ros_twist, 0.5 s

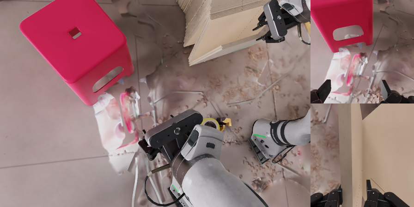R 477 -245 300, 7 1 -100, 99 -11 7, 40. L 350 319 402, 48 0 -88, -1 -100 0, 89. Camera 403 399 921, 1 -19 -98, -45 -88 17

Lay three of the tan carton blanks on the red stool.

right_twist: {linear: {x: -0.001, y: 0.000, z: 0.000}, angular: {x: -0.01, y: -0.01, z: -0.01}}
right_gripper: {position: 0.000}
left_twist: {linear: {x: 0.000, y: 0.000, z: 0.000}, angular: {x: 0.00, y: 0.00, z: 0.00}}
left_gripper: {position: 0.089}
